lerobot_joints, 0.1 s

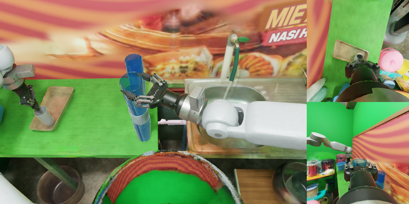R joints -149 -45 102 122 85 12 14, 461 124 379, 47 88 0, 88 -47 4, 72. L joints 133 34 -68 -53 -31 2 75, 532 558 122, 0 -2 -100, -98 -21 0, 4. Camera -7 -1 936, 57 7 -82, 3 -100 -6
{"right_j1.pos": -149.4, "right_j2.pos": -45.0, "right_j3.pos": 102.4, "right_j4.pos": 122.3, "right_j5.pos": 84.7, "right_j6.pos": 11.5, "right_j7.pos": 13.6, "right_grip.pos": 71, "left_j1.pos": 132.7, "left_j2.pos": 34.4, "left_j3.pos": -67.6, "left_j4.pos": -53.4, "left_j5.pos": -30.8, "left_j6.pos": 2.3, "left_j7.pos": 75.4, "left_grip.pos": 4}

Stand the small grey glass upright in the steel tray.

{"right_j1.pos": -150.7, "right_j2.pos": -45.4, "right_j3.pos": 101.3, "right_j4.pos": 121.7, "right_j5.pos": 82.8, "right_j6.pos": 12.6, "right_j7.pos": 13.9, "right_grip.pos": 54, "left_j1.pos": 129.9, "left_j2.pos": 35.1, "left_j3.pos": -65.2, "left_j4.pos": -54.2, "left_j5.pos": -31.7, "left_j6.pos": 2.2, "left_j7.pos": 76.0, "left_grip.pos": 2}
